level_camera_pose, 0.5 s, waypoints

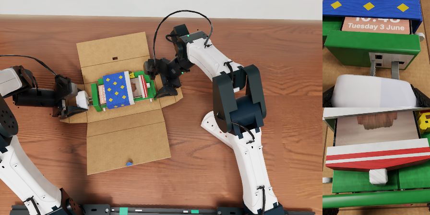R -26 714 388, -66 73 -17, -24 2 97, 87. L -280 710 325, 76 62 20, 24 2 -97, 68. Camera 750, -1 92 39, 100 1 0
R494678347434573483476502597087 L430677331576562520524502403068

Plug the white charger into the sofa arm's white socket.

R493677347433573483476502597046 L431678330576562519524500403027
